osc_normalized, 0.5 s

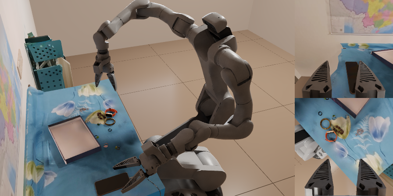R 318 -372 107, 0 0 -100, 77 -64 0, 118. L 424 336 95, 93 0 -38, 0 -100 0, 119. Base. Camera 582 1136 1060, -28 -78 -56, -94 33 0

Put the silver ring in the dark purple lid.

[0.000, 0.000, 0.000, 0.000, 0.000, 0.000, -0.97, 0.000, 0.000, 0.000, 0.000, 0.000, 0.000, -0.98, 0.149, 0.024, -0.006]
